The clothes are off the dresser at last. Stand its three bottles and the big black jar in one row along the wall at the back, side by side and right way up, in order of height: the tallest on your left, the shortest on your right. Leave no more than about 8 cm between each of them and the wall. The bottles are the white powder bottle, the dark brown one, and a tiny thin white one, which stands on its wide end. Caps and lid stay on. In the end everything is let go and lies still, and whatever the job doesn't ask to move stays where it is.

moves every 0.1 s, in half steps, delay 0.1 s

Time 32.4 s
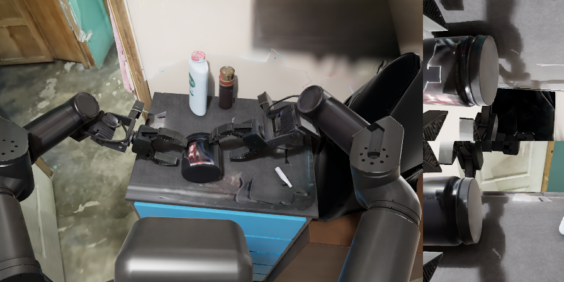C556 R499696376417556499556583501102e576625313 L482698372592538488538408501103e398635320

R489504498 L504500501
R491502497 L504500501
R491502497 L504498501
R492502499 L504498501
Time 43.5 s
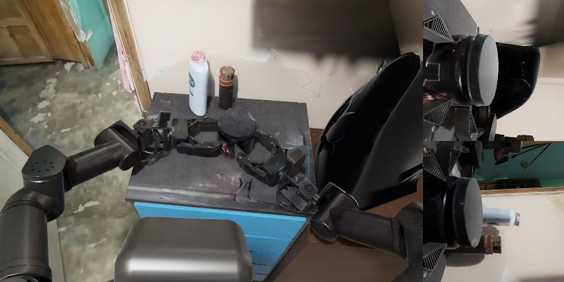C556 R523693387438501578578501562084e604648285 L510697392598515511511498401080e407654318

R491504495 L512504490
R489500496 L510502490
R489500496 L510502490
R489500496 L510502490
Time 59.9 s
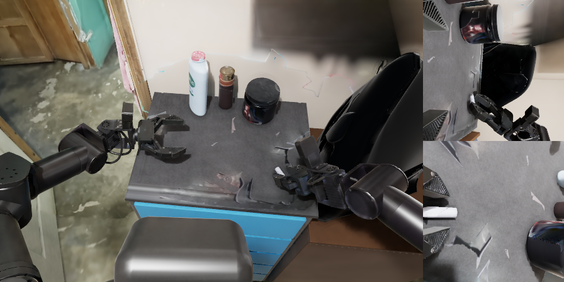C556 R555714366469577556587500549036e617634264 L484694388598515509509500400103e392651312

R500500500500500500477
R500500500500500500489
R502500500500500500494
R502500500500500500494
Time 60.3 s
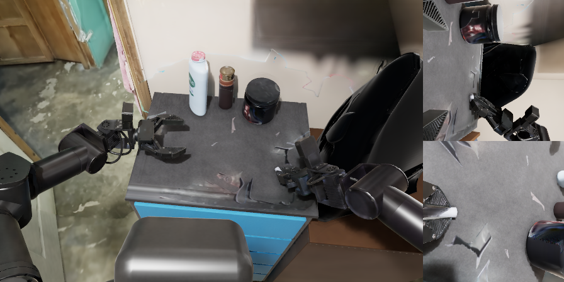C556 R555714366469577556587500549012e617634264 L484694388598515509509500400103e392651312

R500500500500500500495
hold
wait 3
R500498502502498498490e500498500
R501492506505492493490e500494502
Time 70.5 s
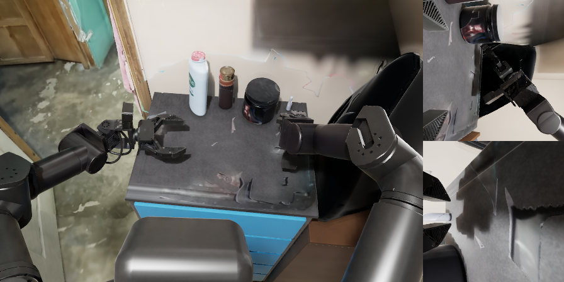C556 R569709419517564575402503519031e578608311 L484694388598515509509500400103e392651312

R477480439e528464475
R482482454501500504500e523474480
R487490470e514484487
R496496487e507494495
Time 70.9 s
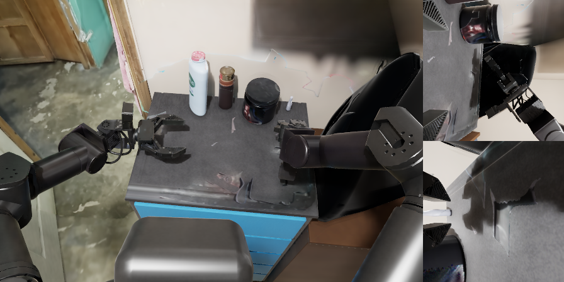C556 R565705408515564575402501519031e583602306 L484694388598515509509500400103e392651312

hold
hold
hold
hold
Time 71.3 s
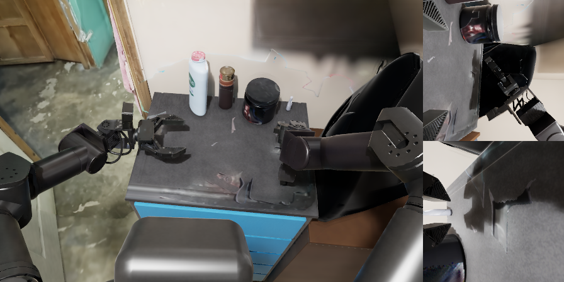C556 R565704407515564575402500519031e584602306 L484694388598515509509500400103e392651312

hold
hold
hold
hold
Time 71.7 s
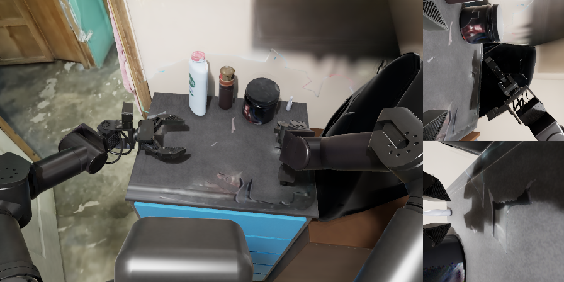C556 R565704407515564575402500520031e584602306 L484694388598515509509500400103e392651312

hold
hold
hold
hold
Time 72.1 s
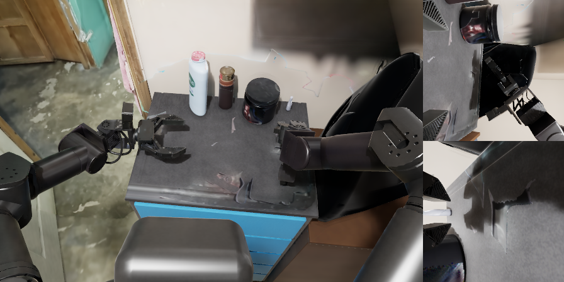C556 R565704407515564575402500520031e584602306 L484694388598515509509500400103e392651312

hold
hold
hold
hold
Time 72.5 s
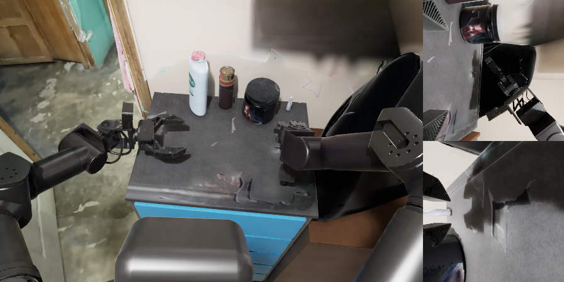C556 R565704407515564575402500519031e584602306 L484694388598515509509500400103e392651312

done
